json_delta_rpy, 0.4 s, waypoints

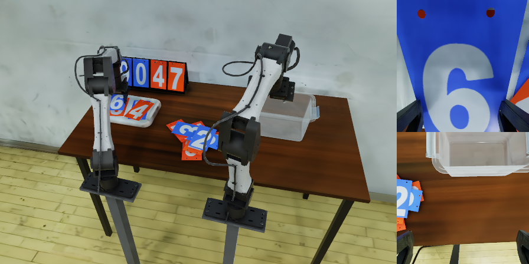R 270 -273 310, 48 1 -88, 2 -100 0, 98. L 421 396 56, -2 7 -100, 23 -97 -8, 72. Camera -619 -273 943, 71 19 -68, 26 -97 0

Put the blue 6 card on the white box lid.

{"right": {"position": {"x": 0.1, "y": 0.1, "z": 0.2}}, "left": {"position": {"x": -6.2, "y": 2.8, "z": -16.2}, "rotation": {"roll": 0.0, "pitch": 2.3, "yaw": -0.1}, "grip": 0.69}}
